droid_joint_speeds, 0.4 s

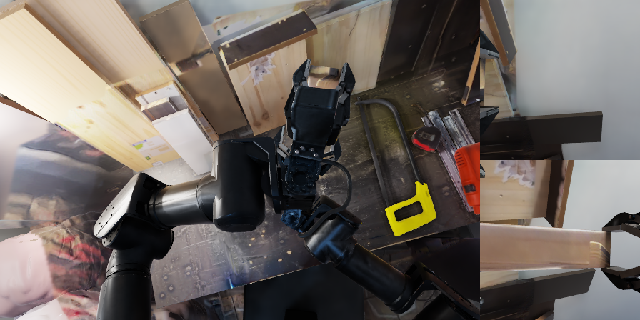R joints -16 -12 54 -94 -3 -3 -66, 507 -24 257, 94 -19 27, -20 -98 1, 107. L joints -57 22 -56 -116 80 34 74, 541 -43 425, 96 -20 -20, -21 -98 0, 52. Camera 306 -3 852, 19 22 -96, 4 -98 -22

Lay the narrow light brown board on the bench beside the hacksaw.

[-0.05, -0.03, 0.06, 0.02, -0.04, -0.02, -0.06, 0.00, -0.01, 0.00, 0.00, 0.00, 0.00, 0.01, 0.00, 0.89]
